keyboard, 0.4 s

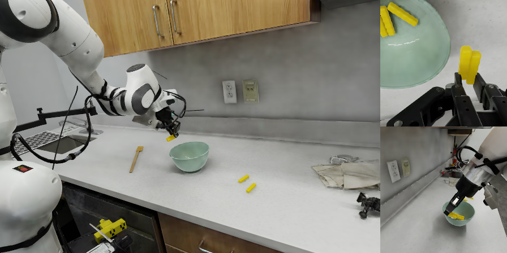R -121 336 941, 20 89 40, -75 -13 65, 21. Camera 473, -5 31 95, 99 15 0

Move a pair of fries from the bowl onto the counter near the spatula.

> a60 f45 w66 k6 q1 x21
